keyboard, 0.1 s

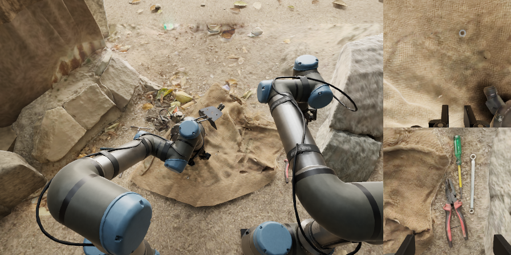R 445 828 566, 21 97 -14, 92 -24 -31, 87. L 25 1001 496, 11 99 12, -84 3 54, 21. Camera 1110, -1 83 55, 100 1 0

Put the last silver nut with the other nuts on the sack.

L> a27 f12 w10 k1 e2 j1
